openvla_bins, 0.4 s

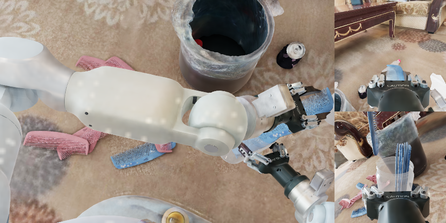R 211 64 1090, -53 -63 58, 81 -16 57, 86. L 316 -18 849, 80 -12 59, 31 92 -24, 47. Camera 1215, 0 -29 -96

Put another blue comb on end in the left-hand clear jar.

128 128 128 128 128 128 113 134 128 137 129 130 127 3
